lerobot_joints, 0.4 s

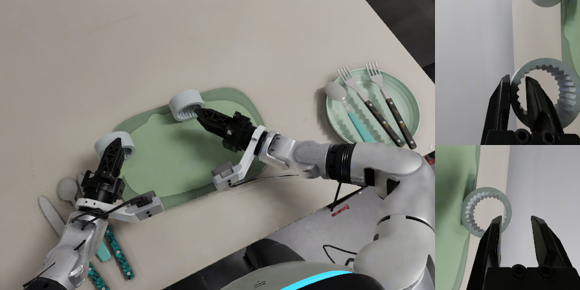R joints -44 -49 77 4 -25 9 -25, 368 -43 80, 76 64 -8, 2 10 99, 29. L joints -41 70 -73 -4 20 3 27, 361 116 101, 83 -56 -9, -3 11 -99, 15. Camera 86 39 675, 34 -14 -93, -38 -92 0
{"right_j1.pos": -44.1, "right_j2.pos": -49.1, "right_j3.pos": 76.9, "right_j4.pos": 4.0, "right_j5.pos": -24.8, "right_j6.pos": 8.5, "right_j7.pos": -25.2, "right_grip.pos": 35, "left_j1.pos": -40.9, "left_j2.pos": 70.3, "left_j3.pos": -73.1, "left_j4.pos": -3.6, "left_j5.pos": 20.4, "left_j6.pos": 3.0, "left_j7.pos": 27.3, "left_grip.pos": 18}

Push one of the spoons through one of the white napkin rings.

{"right_j1.pos": -43.5, "right_j2.pos": -50.8, "right_j3.pos": 76.2, "right_j4.pos": 2.3, "right_j5.pos": -24.8, "right_j6.pos": 8.5, "right_j7.pos": -25.2, "right_grip.pos": 35, "left_j1.pos": -41.3, "left_j2.pos": 69.5, "left_j3.pos": -73.1, "left_j4.pos": -3.2, "left_j5.pos": 20.5, "left_j6.pos": 3.4, "left_j7.pos": 27.0, "left_grip.pos": 0}
